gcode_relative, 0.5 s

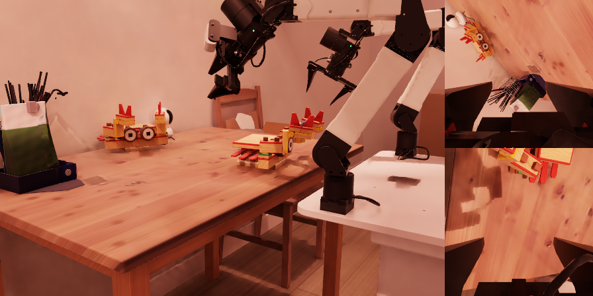R 261 -212 205, 46 10 -88, 85 24 47, 87. L 309 319 272, 76 -11 -64, -44 63 -64, 80. Camera -296 1139 334, 56 -80 -21, -82 -58 0

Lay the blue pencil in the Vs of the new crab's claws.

T1 G91 G1 X24.2 Y-65.2 Z5.4 A-3.2 B-9.4 C5.3 S87.3
T2 G91 G1 X0.0 Y0.0 Z0.0 A0.0 B0.0 C0.0 S80.1
